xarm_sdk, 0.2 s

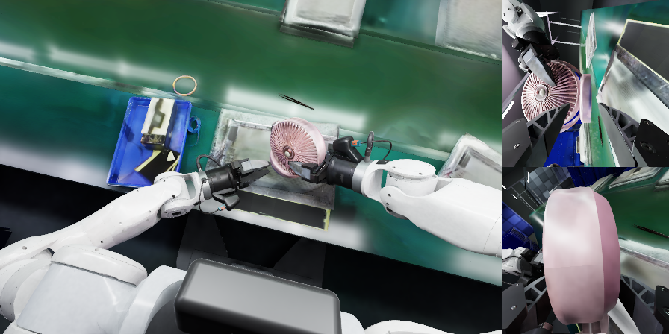R 363 -56 172, 28 78 -56, 68 -57 -45, 65. L 339 34 130, 53 -83 -15, -14 9 -99, 48. Camera 97 13 808, 33 8 -94, 24 -97 0
right.set_servo_cartesian([362.7, -55.8, 172.3, -140.8, -44.0, 20.5])
right.set_gripper_position(693)
left.set_servo_cartesian([338.9, 34.1, 129.9, -98.7, -3.8, -147.0])
left.set_gripper_position(508)

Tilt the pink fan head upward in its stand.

right.set_servo_cartesian([348.3, -77.6, 172.8, -140.0, -43.8, 20.0])
right.set_gripper_position(258)
left.set_servo_cartesian([314.4, 70.7, 133.9, -99.2, -3.8, -147.1])
left.set_gripper_position(511)
